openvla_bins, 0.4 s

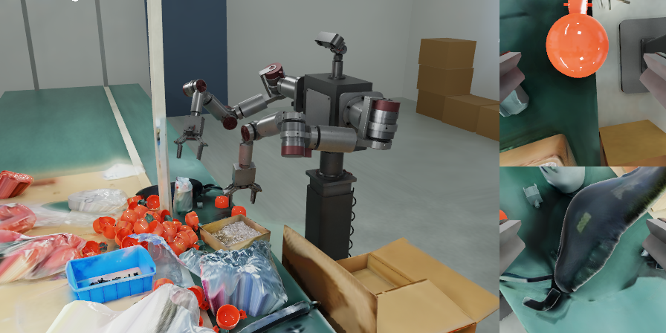R -273 -30 2069, -13 97 -19, -96 -8 27, 83. L -35 155 1895, -8 79 61, 96 -10 25, 83. Camera 854, 0 -94 -34

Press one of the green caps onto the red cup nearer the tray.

152 182 81 145 84 111 255 128 128 128 128 128 128 255
